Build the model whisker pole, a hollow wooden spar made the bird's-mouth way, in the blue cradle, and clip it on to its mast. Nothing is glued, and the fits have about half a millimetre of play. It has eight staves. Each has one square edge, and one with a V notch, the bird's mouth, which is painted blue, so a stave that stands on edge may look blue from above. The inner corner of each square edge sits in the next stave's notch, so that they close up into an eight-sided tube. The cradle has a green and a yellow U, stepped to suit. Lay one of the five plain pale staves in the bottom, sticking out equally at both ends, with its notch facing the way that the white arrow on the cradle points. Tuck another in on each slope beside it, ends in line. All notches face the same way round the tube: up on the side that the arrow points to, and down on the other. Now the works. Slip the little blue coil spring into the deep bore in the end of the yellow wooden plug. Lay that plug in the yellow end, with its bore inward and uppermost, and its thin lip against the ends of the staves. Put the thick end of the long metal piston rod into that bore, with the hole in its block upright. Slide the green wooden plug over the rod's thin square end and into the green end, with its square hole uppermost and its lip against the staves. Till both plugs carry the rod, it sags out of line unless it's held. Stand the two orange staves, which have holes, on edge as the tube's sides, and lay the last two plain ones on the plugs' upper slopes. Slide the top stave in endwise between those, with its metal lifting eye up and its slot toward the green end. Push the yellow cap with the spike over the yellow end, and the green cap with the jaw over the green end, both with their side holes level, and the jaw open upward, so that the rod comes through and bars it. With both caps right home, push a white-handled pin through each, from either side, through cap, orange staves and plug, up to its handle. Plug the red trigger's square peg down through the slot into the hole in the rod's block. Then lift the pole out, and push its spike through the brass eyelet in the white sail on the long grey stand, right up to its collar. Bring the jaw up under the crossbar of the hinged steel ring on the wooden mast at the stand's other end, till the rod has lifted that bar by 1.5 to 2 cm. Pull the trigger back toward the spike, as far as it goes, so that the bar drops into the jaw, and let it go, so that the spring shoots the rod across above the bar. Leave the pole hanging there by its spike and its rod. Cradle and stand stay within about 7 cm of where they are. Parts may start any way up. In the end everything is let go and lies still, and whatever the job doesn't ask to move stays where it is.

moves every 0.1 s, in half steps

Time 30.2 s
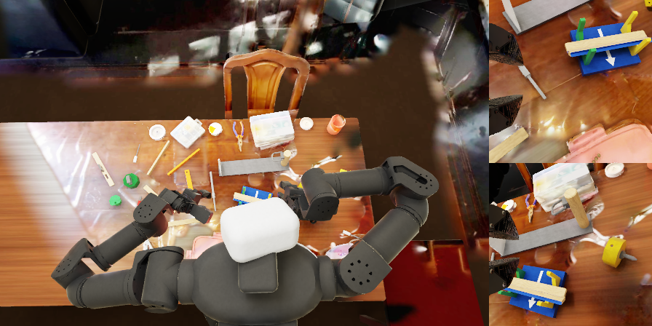C570 R527777322480586546487544411022e609701301 L454806314535592517455532417038e376728240

L356522512492510530500
L356526512492510530500
L360530511491510528500
L362534510490510526500
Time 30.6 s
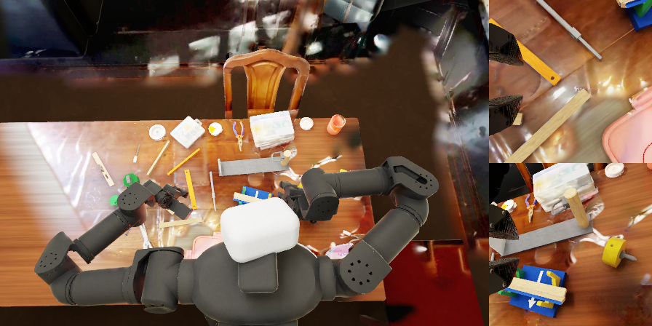C570 R527777322480586546487544411022e609701301 L426811316517598508443517420038e371715244

L371534510489510525500
L381532510491508524500
L418524509494506516500
L447516504495504509500
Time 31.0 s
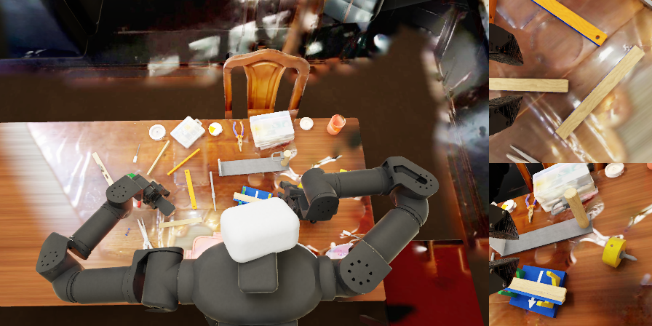C570 R527777322480586546487544411022e609701301 L404817318501600501436502423038e372716246

L477510502
L492504501
hold
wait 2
L502516499
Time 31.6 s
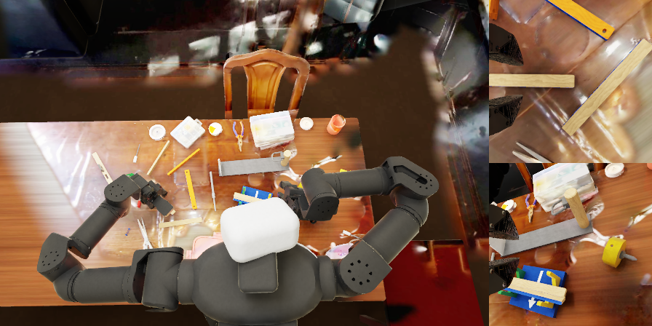C570 R527777322480586546487544411022e609701301 L401818318500600500435500424038e372717246

L502528499
L503538497
L502538499
L502532499
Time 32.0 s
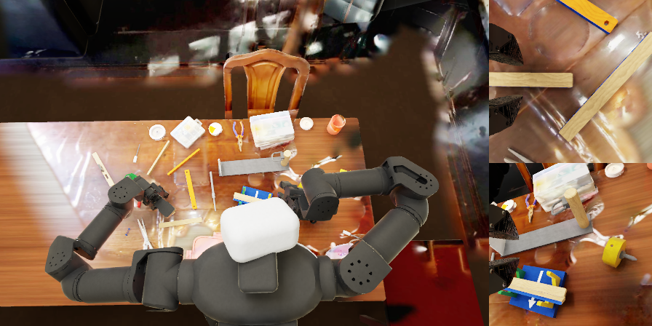C570 R527777322480586546487544411022e609701301 L400825318499600500435500424038e374723246

L503526501
L501518502
L503514501
L500506500
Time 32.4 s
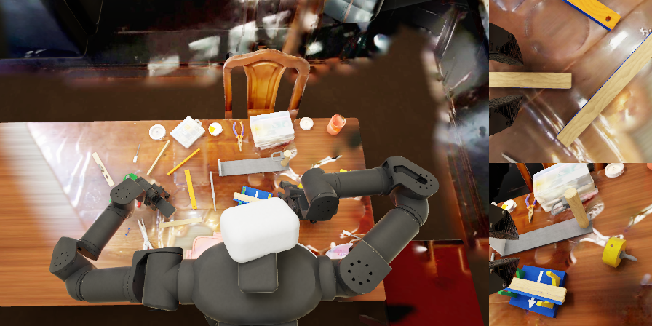C570 R527777322480586546487544411022e609701301 L400828318500600500435500424038e375726246

hold
hold
hold
L500500500500500500462
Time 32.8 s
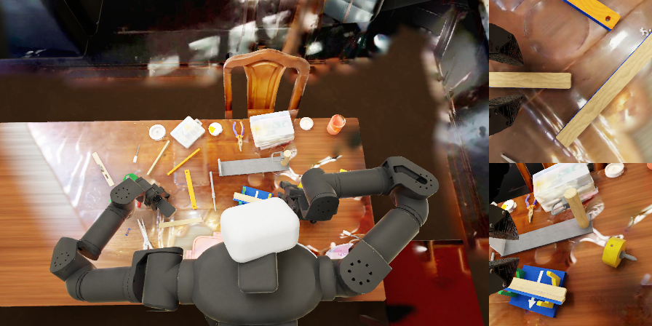C570 R527777322480586546487544411022e609701301 L401828318500600500436500424034e375726246

L500500500500500500462
L500500500500500500471
L500500500500500500481
L500500500500500500481
L500500500500500500481
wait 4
R495500502494506505500 L500496500
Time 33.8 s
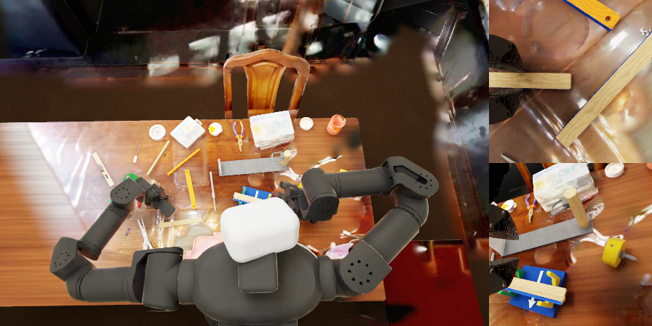C570 R526777322479587545486543411022e609701301 L401828318500600500435500424020e375725246

R488500503487514510500 L500490500
R477500508475528518500 L509472500501502497490
R467502509465536525500 L516458502502504495490
R462500517460544527500 L544444504502512486490
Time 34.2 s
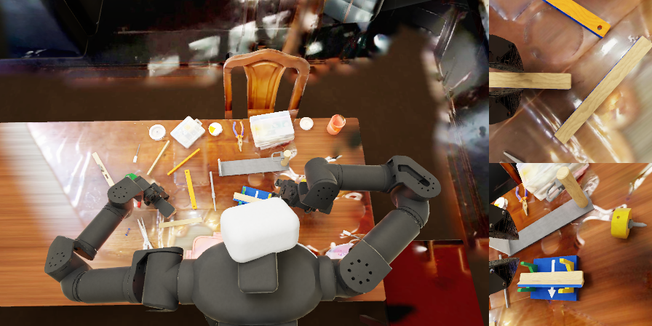C570 R521777323475591531463521409022e609702301 L404822317504600500434503425020e374722246

R459502516454550525500 L568438504504518476490
R457504517453552521500 L596438505507524468490
R456508515451550518500 L611442502509528463490
R460512514449550514500 L622446504512530459490
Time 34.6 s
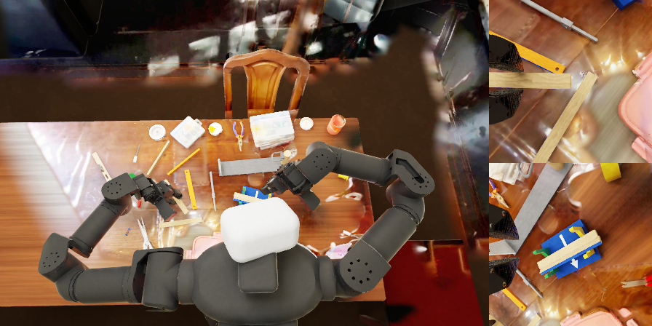C570 R511777325468594509433483428022e606703303 L424810317528596502424524439020e373719246

R458512515448550511500 L621446506514528458490
R460516514448550506500 L626448507516528458490
R458518515446550502500 L626452507518528457490
R464518512448546497500e457532522 L630460505521526455490
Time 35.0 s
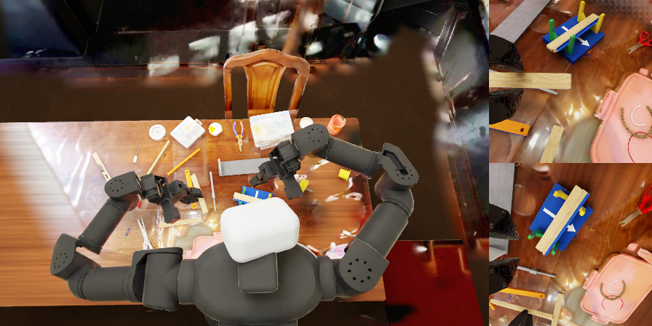C570 R502779327462591485415459467022e599706308 L450800318557582504426554460020e377728248

R466518513454542495500e458534519 L630462505524524456490
R471514509466530498500 L633466503524522456490
R483510506477520497500 L634468505526522455490
R493508503488510499500 L624472503527518457490
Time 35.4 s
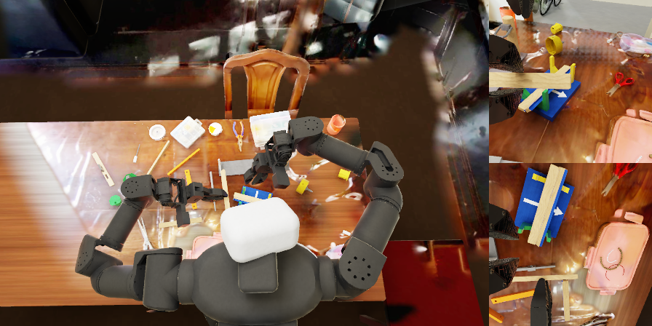C570 R497781329460587472410457494023e594711310 L476794318580560506442580484020e387743250

R498506501 L616474504526516460490
L583480504518510472490e564560506
L555484506511506482490
L525490506507502490490
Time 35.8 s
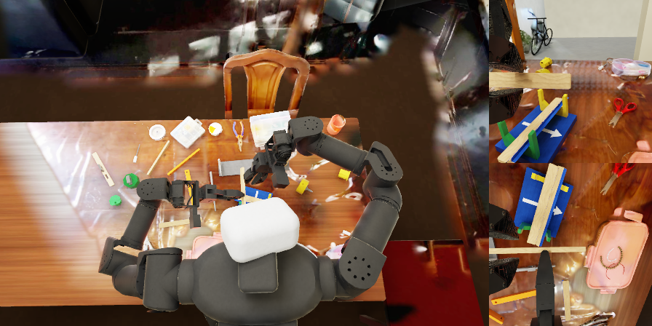C570 R497782329460587472410457495023e593711310 L491791318590544506456590498020e397753251

L509496505
L500498504
hold
hold
R495514494
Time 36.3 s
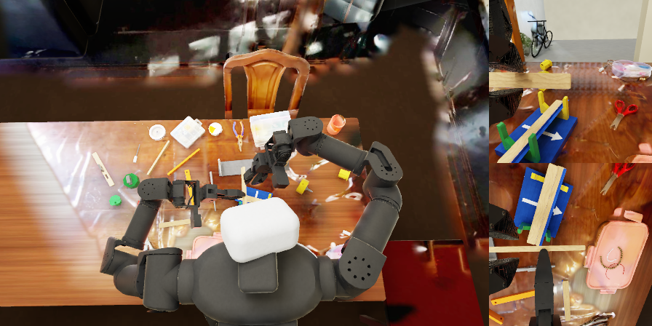C570 R497782329460587472410457495023e593711310 L492791319590543506457590498020e398754251

R488526488
R484534483
R483536486502500499500
R486530489
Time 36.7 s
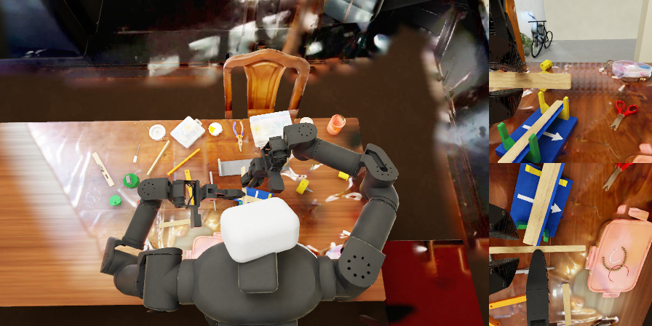C570 R494789326460588473410457495023e592714310 L492791319590543506457590498020e398754251

R491520489
R496510495
R497504499
hold
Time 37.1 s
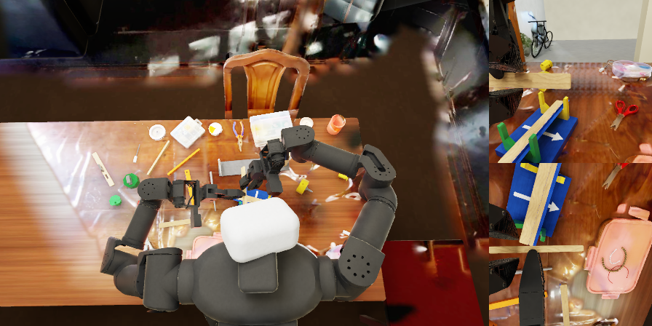C570 R493791325460588473410457494023e591715310 L492791319590543506457590498020e398754251

hold
hold
R500500500500500500477
R500500500500500500477
R500500500500500500484
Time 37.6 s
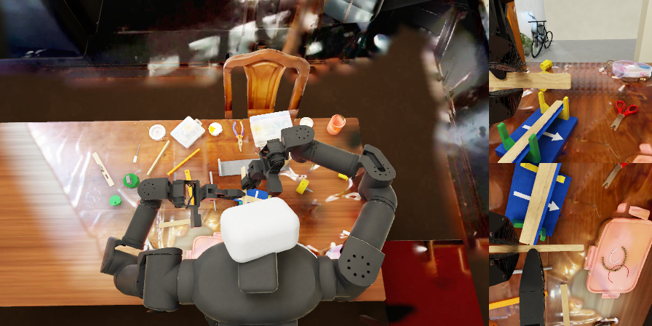C570 R493790325460587473410457494009e591715310 L492791319590543506457590498020e398754251

R500500500499500498492
R500500500499500498492
R502500499500500500492
hold
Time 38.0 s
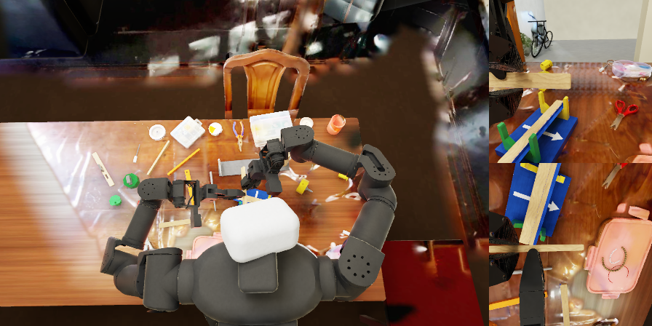C570 R493791325460588473410457495009e591715310 L492791319590543506457590498020e398754251

hold
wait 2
L500500500500500500516
L500500500500500500516
L500500500500500500514
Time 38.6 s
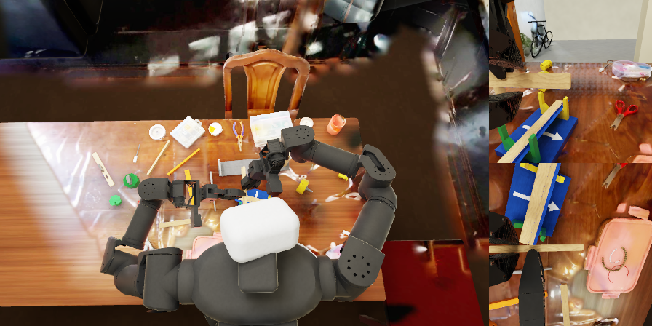C570 R493791325460588473410457495009e591715310 L492791319590543506457590498030e398754251

L500500500500500500506
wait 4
L496498500
L491496500
L472488497
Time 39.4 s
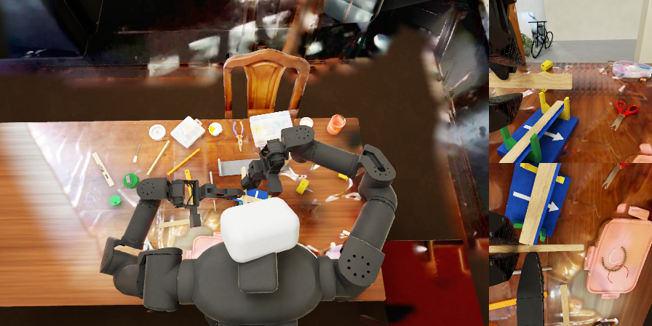C570 R493791325460588473410457495009e591715310 L490790319590543506457590498033e397753251

L458480495
R501500502495508498492 L435466497
R503502501491514495492 L421454494
R508504499482530490492 L412444496
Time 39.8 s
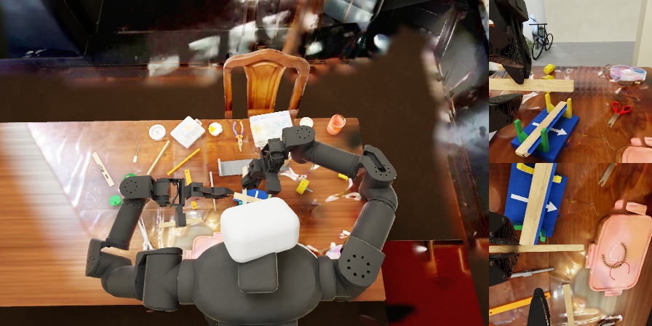C570 R493791326460587472409459500009e591715310 L480783318590542506458591498033e390747249

R512506497476542485492 L412440496
R515510495470550483492 L431454498e449434494
R513510494468552482492 L449472499e462446498
R515510493467554480492 L474492496
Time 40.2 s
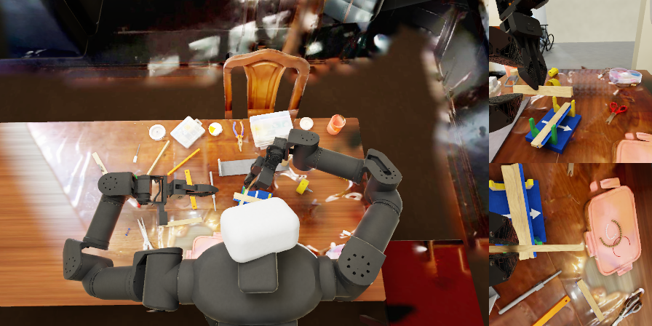C570 R497793326461586468414477545009e596717307 L466772318590543506457590499033e380735248

R514508496466554478492e510520484 L492500497
R514508496468554477492e505524487
R509508496467556480492
R511508495469554479492 Le491484500
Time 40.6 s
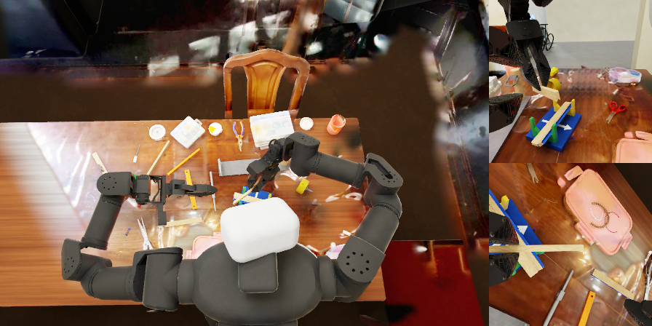C570 R500795325461584463438506578009e596720306 L465772318590543506457590498033e380734248

R511510500470554476492 Le489482500
R508512499470552476492 L498502496
R508514499467552475492
R510524502469554475492
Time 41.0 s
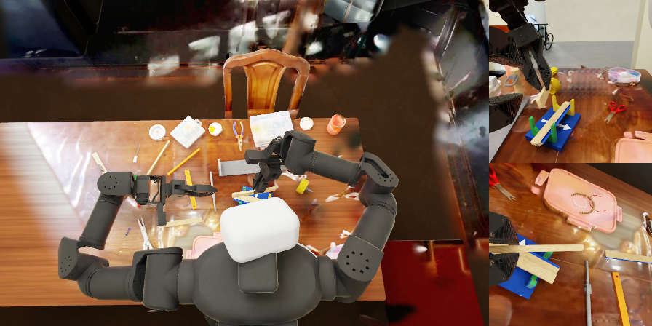C570 R504799325462583459477535591009e593722307 L465772318590543506457590498033e379732249

R508532503471554474492e463538501
R508536499471548476492e460542498
R504538498471544480492 Le492486501
R503528501480532485492 Le492484501
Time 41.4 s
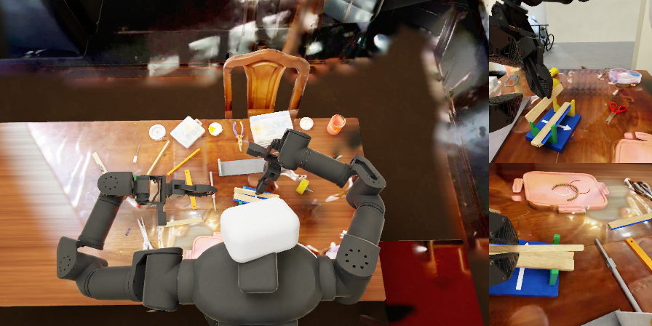C570 R506806325462581455513553584009e586728307 L465772318590543506457590498033e378731249

R501520502486522489492
R498506501493510494492
hold
hold
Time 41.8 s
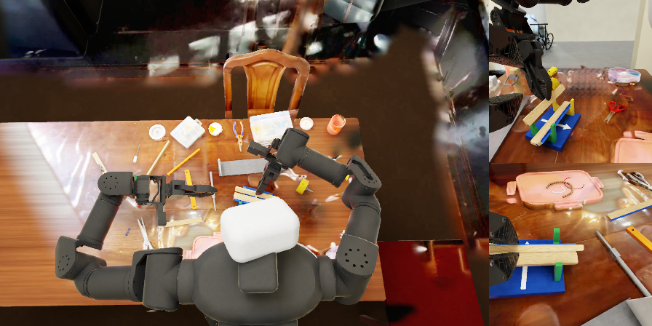C570 R507808325462580454521556580009e583730307 L465772317590543506457590498033e378730249

hold
R497514499
R496532502
R499542498
R501542497
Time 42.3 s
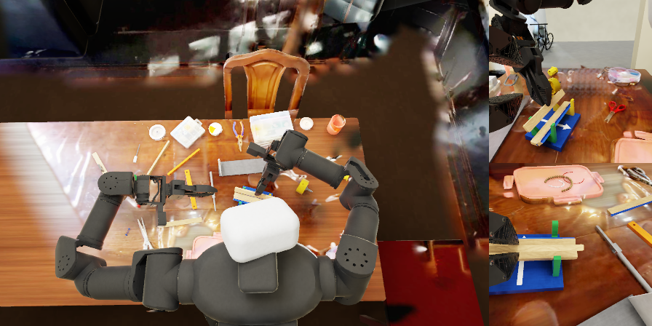C570 R506813325462580455521556580009e582732307 L465772317590543506457590498033e378730249

R501534497
R501526497
R501518497
R501514497
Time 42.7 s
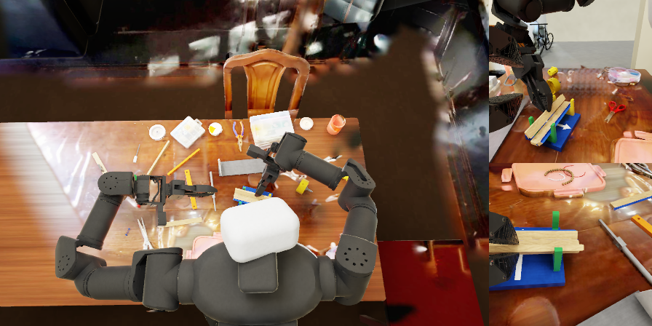C570 R506817325462580454521556580009e581733306 L465772317590543506457590498033e378730249

R501512497
R501512497
R499508498
R499504498
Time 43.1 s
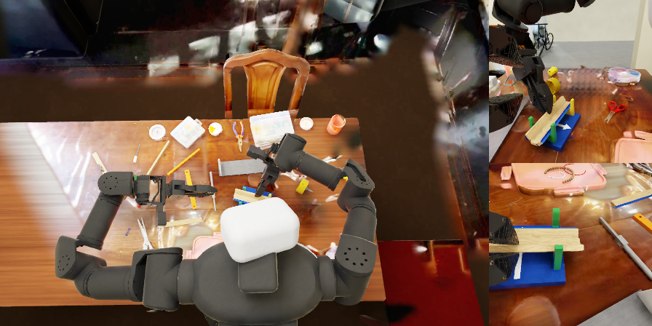C570 R506819325462580454521556580009e581734306 L465772317590543506457590498033e378730249

hold
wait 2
R502502499500500500514
R500502500499500503505
hold
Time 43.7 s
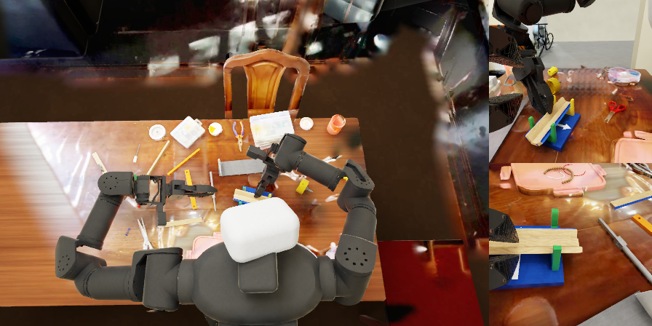C570 R505819325461580454520556580014e581734306 L465772317590543506457590498033e378730249

R504502500
hold
hold
R503494503
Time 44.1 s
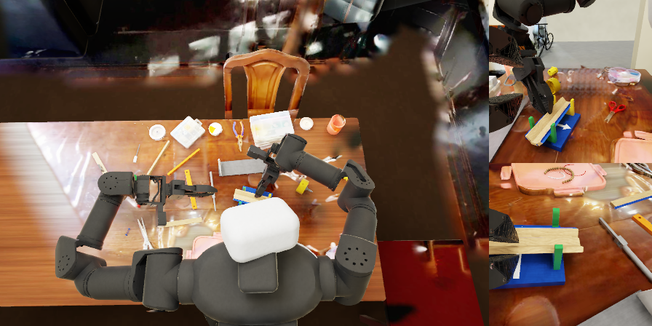C570 R506819325461580454521556580014e581734306 L465772317590543506457590498033e378730249

R504490505
R510476513
R515466519
R518462525
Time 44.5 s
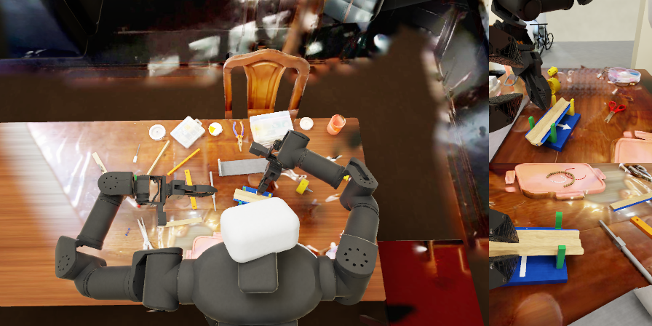C570 R508815327461579454521557580014e582732306 L465772317590543506457590498033e378730249

R517462523
R510476513
R502490505
hold
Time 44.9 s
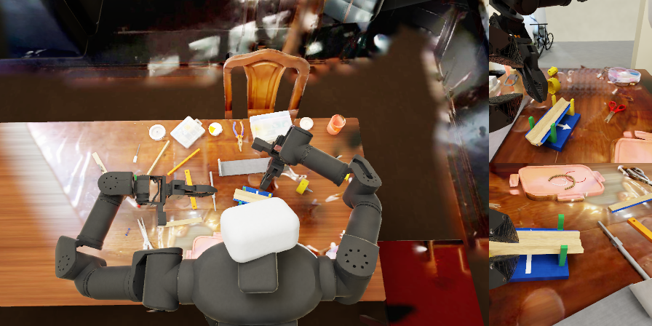C570 R510811330461580454521556580014e584729307 L465772317590543506457590498033e378730249

hold
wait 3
R515492504504502498540
R532486507505502498540
R571476521513504499531
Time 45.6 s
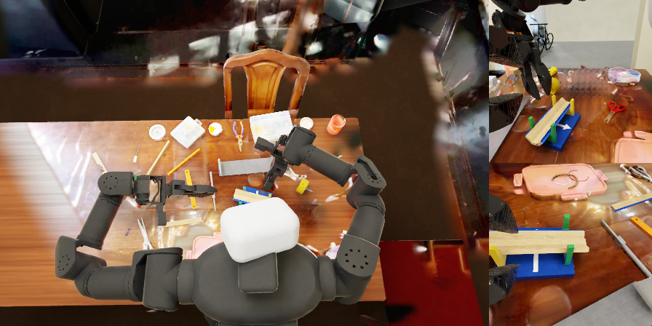C570 R515809330461581456522554581045e589727306 L465772317590543506457590498033e378730249

R599470525518506496513
R622470532523508496500
R626470531523508496500
R638480532524510496500
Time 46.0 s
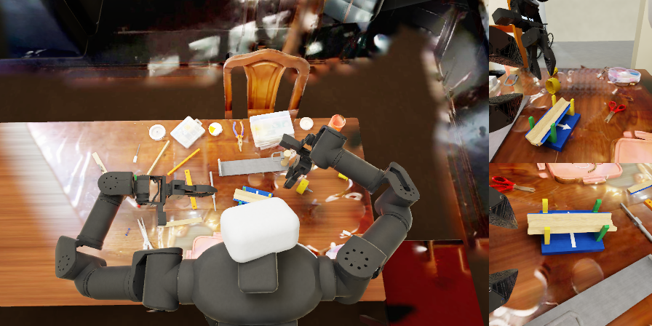C570 R539803336462588471528541587052e608720296 L465772317590543506457590498033e378730249

R637486530524508496500
R638500528522508495500
R636510528522508495500e558482421
R638522528522510495500e549488423
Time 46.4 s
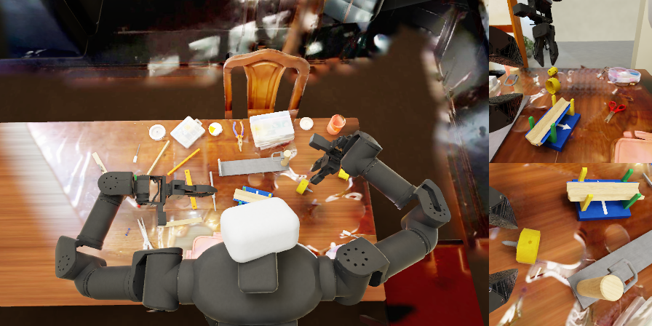C570 R563803342463592487532526591052e621714283 L465772317590543506457590498033e378730249

R636530524522510495500
R641536524522510495500
R641540524522510495500
R633542521519510494500
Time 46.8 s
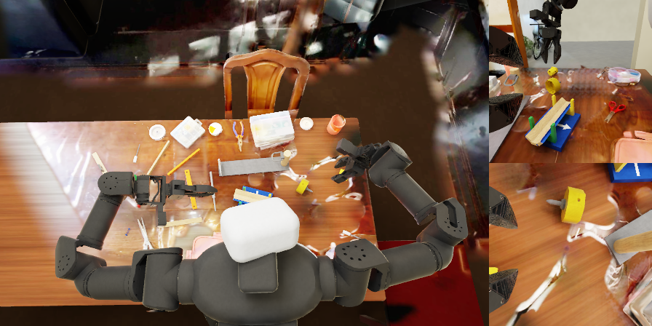C570 R590809348465594505538510592052e628711271 L465772317590543506457590498033e378730249

R622540517517510494500
R589532512511506495500
R565524503505506496500
R526512504
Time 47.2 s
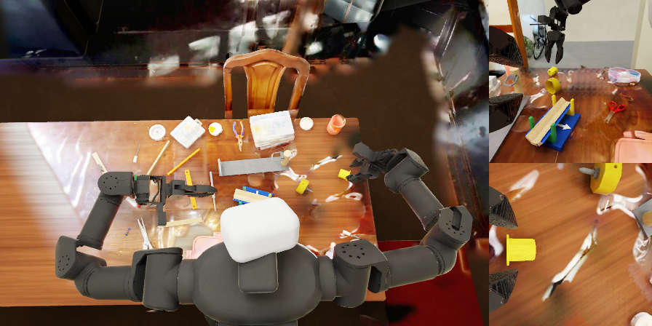C570 R609815352469594515542500591052e629710268 L465772317590543506457590498033e378730249

R511506500
hold
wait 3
R494514501
R490526502
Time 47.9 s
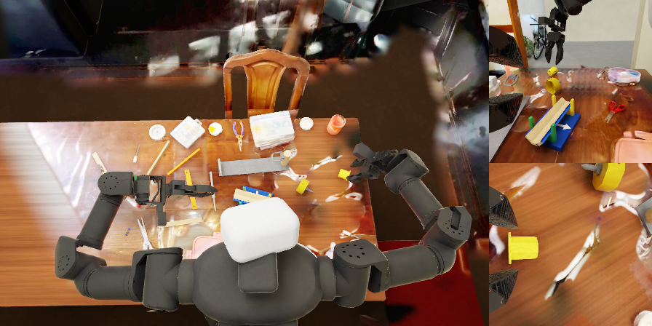C570 R609817352469594515543500590052e628711268 L465772317590543506457590498033e378730249

R488536503
R491538504
R491532504
R492526501
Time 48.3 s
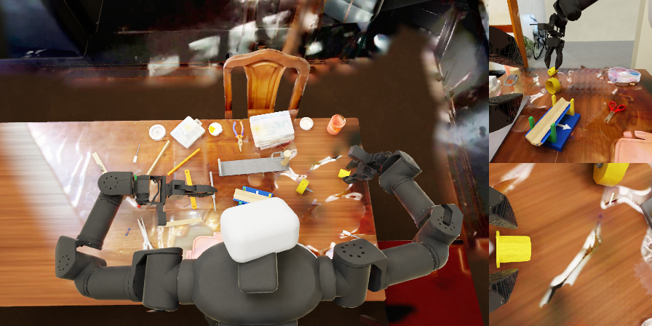C570 R607823353468594515543500590052e626715270 L465772317590543506457590498033e378730249

R495518502
R498512501
R501506502
hold
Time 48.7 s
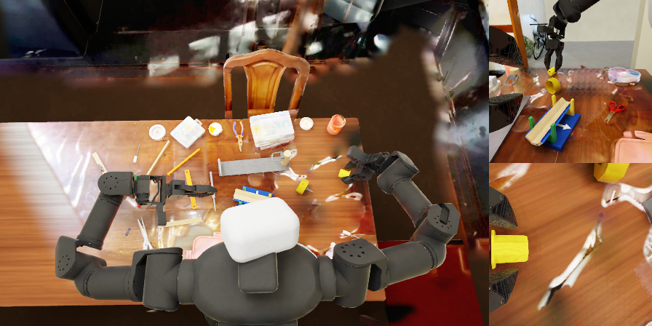C570 R606825353468594515543500590052e626716271 L465772317590543506457590498033e378730249

hold
hold
R500500500500498500460
R500500500500498500460
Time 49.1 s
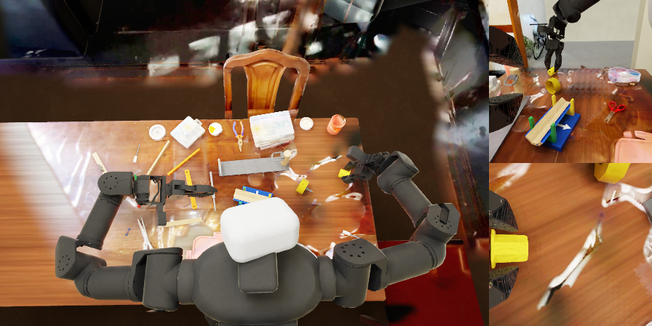C570 R606825353468594515542500591045e626717271 L465772317590543506457590498033e378730249

R499500498500500500460
R500500500500500500465
R500500500500500500465
R502500499500500500465
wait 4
R502490499 L490504498491496504494
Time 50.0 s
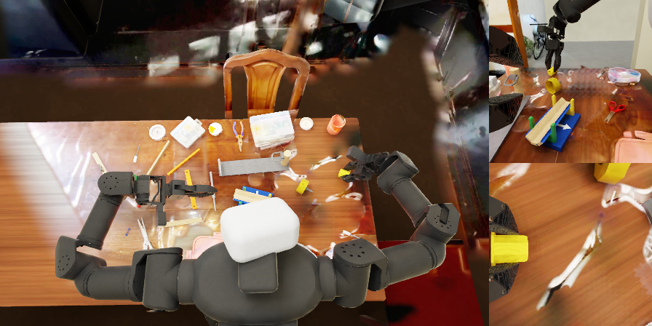C570 R606825353468594515542500591035e626716271 L465772317590543506457590497033e377728249

R502478499 L480508496483492506494
R500462500 L457518487466486513495
R498450505 L441526481454482519500
R499464507 L426534477445476525500
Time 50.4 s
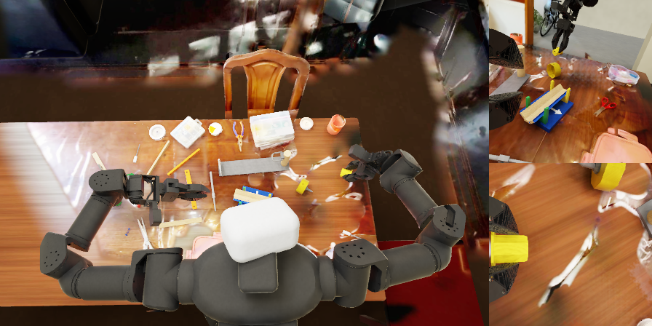C570 R606819353469594515542500591035e627713269 L456774316585552504451582469029e372716249

R499484507 L420534475442472526500
R499496503 L418538469443470530500
R499496503 L418536469445466529500
R499496503 L419536466446464531500
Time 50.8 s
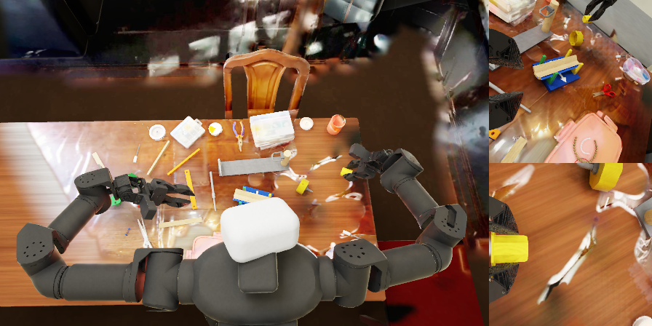C570 R606818353469594515542500591035e628713269 L440780312573568500451552430029e369694250

R499496503 L419538466446464531500
R499496503 L419538466450462531500
R499496503 L420538468453458532500e520412530
R499496503 L419536466456456533500e524420529
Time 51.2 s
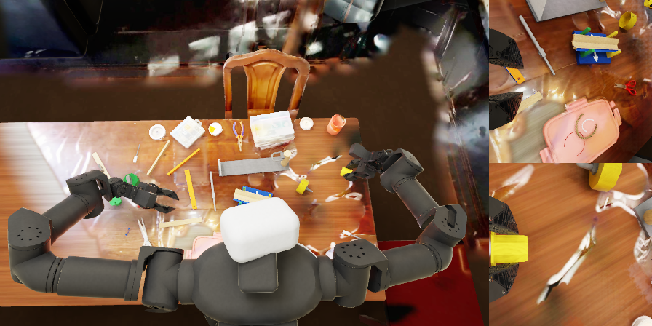C570 R606818353468594515542500591035e628713269 L424787308558581494470514406029e372676255

L421538466456456533500
L422538467460454533500
L423538471465452534500
L424540473467450535500
